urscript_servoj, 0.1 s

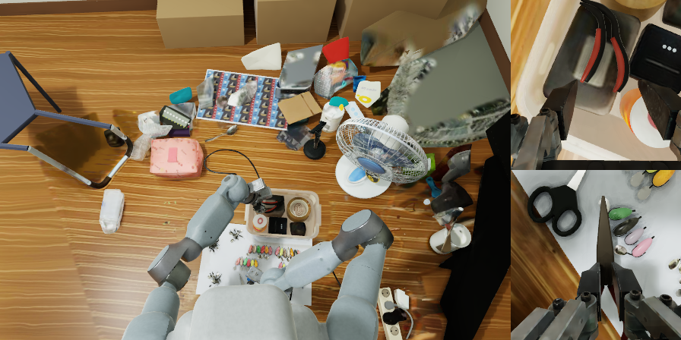R joints -1 65 -102 106 101 -24 46, 195 -64 70, 5 7 -100, 81 -58 0, 12. L joints 24 -86 17 -52 20 38 55, 533 -84 116, 9 -38 -92, -96 -27 1, 55. Camera 41 -17 1574, 41 -2 -91, -6 -100 0
servoj([-0.0175, 1.1276, -1.7843, 1.8525, 1.7619, -0.4244, 0.8025]) # right
rq_move(226) # right
servoj([0.4243, -1.5018, 0.2952, -0.9008, 0.3504, 0.6549, 0.9582]) # left
rq_move(116) # left

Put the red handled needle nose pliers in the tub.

servoj([0.1550, 1.0549, -1.7922, 1.9077, 1.7160, -0.5392, 0.6561]) # right
rq_move(255) # right
servoj([0.4944, -1.3308, 0.2927, -1.1614, 0.2963, 0.7295, 0.9894]) # left
rq_move(14) # left
